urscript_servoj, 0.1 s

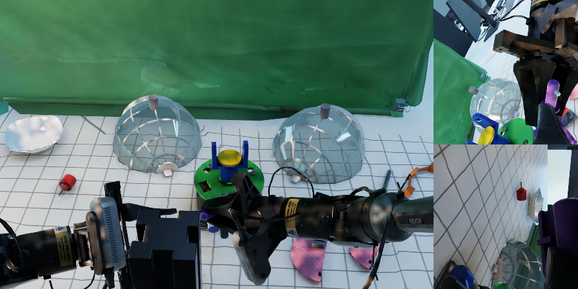R joints 28 91 -37 -62 -44 -52, 277 1 154, 35 87 -35, 14 32 94, 19. L joints -24 66 -16 54 -51 12, 204 56 203, 44 -89 -13, -65 -22 -73, 28. Camera -228 -36 718, 76 5 -64, 6 -100 0
servoj([0.4909, 1.5813, -0.6528, -1.0753, -0.7610, -0.9118]) # right
rq_move(207) # right
servoj([-0.4235, 1.1515, -0.2806, 0.9388, -0.8987, 0.2169]) # left
rq_move(184) # left

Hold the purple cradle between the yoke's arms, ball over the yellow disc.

servoj([0.4971, 1.5934, -0.6530, -1.0670, -0.7728, -0.9148]) # right
rq_move(240) # right
rq_move(182) # left
